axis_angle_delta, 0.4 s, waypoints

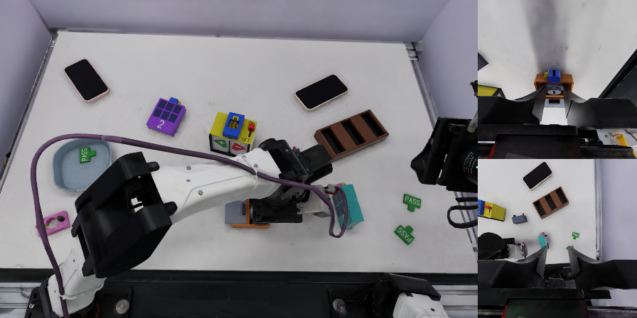R 216 -331 252, 71 -5 -70, -7 -100 0, 49. L 198 -63 24, 0 -11 -99, -100 0 0, 39. Camera -2 8 698, 44 -3 -90, 0 -100 3

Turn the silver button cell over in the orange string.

right position: 0.0 0.0 0.0; rotation: 0.62 -0.77 0.11 0.4; gripper: 4.9
left position: 0.2 0.0 0.8; rotation: -0.98 -0.02 0.19 1.2; gripper: 0.0
